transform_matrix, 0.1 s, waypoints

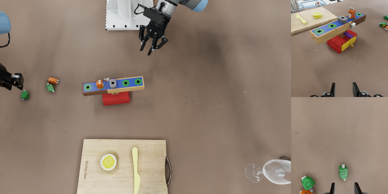R 483 -467 88, -4 0 -100, -1 -100 0, 41. L 317 64 88, 54 -42 -73, -61 -79 0, 38. Camera 848 10 803, -39 5 -92, 5 100 4
right matrix: 0.999 -0.014 -0.037 0.483 -0.014 -1.000 0.003 -0.467 -0.037 -0.003 -0.999 0.088; gripper: 0.041
left matrix: 0.581 -0.610 0.539 0.317 -0.446 -0.792 -0.417 0.064 0.681 0.002 -0.732 0.088; gripper: 0.038

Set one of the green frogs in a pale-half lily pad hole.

right matrix: 0.997 0.018 0.080 0.478 0.024 -0.997 -0.074 -0.473 0.078 0.076 -0.994 0.070
left matrix: 0.579 -0.614 0.536 0.317 -0.449 -0.789 -0.419 0.064 0.681 0.002 -0.733 0.087; gripper: 0.037
